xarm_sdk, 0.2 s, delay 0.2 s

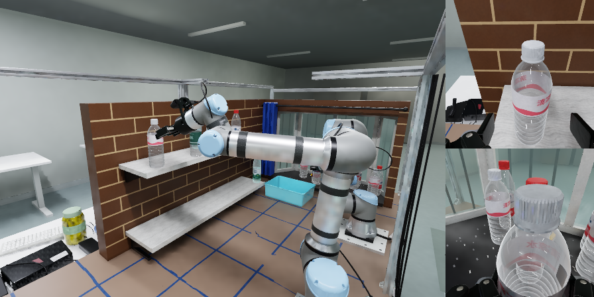R 396 -851 190, 42 -80 -42, -89 -47 0, 66. L 658 437 610, 90 4 -42, 5 -100 -1, 88. Camera -125 1032 774, 61 -76 -22, -78 -62 0
right.set_servo_cartesian([396.0, -850.5, 190.0, 179.6, -64.9, -61.9])
right.set_gripper_position(636)
left.set_servo_cartesian([658.5, 437.3, 609.5, -179.1, -64.9, 1.8])
left.set_gripper_position(850)

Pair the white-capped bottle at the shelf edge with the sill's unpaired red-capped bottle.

right.set_servo_cartesian([386.1, -872.1, 170.2, 179.8, -65.0, -64.6])
right.set_gripper_position(248)
left.set_servo_cartesian([658.5, 437.3, 609.4, -179.1, -64.9, 1.9])
